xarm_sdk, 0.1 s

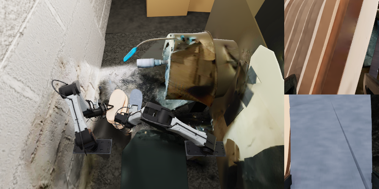R 248 103 185, 57 -5 -82, -8 -100 1, 78. L 317 293 143, 43 -75 -51, 26 -44 86, 77. Camera -163 10 1274, 48 3 -88, 2 -100 -2
right.set_servo_cartesian([248.1, 103.2, 185.4, 179.2, -35.1, -3.9])
right.set_gripper_position(678)
left.set_servo_cartesian([316.9, 292.7, 142.9, 120.6, 0.5, 30.1])
left.set_gripper_position(666)

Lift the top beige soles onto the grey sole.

right.set_servo_cartesian([248.1, 103.1, 185.4, 179.3, -35.0, -4.0])
right.set_gripper_position(436)
left.set_servo_cartesian([317.1, 293.1, 143.0, 120.6, 0.5, 30.1])
left.set_gripper_position(635)
